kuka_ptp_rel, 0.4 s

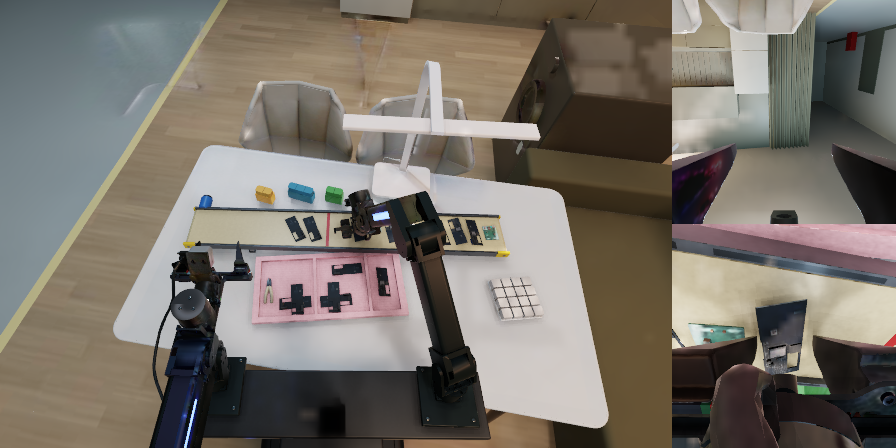R joints 21 144 89 -8 6 9, 490 -69 57, 41 8 -91, -19 98 0, 46. L joints -2 1 0 0 -1 0, 247 263 356, 100 3 -4, -3 100 -1, 84. Camera -151 -13 1073, 55 2 -84, 4 -100 0

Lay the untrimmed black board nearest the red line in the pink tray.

R: PTP_REL {A1 0.45, A2 -3.27, A3 -0.59, A4 -2.87, A5 0.06, A6 -0.37}
R: GRIP(21.5)
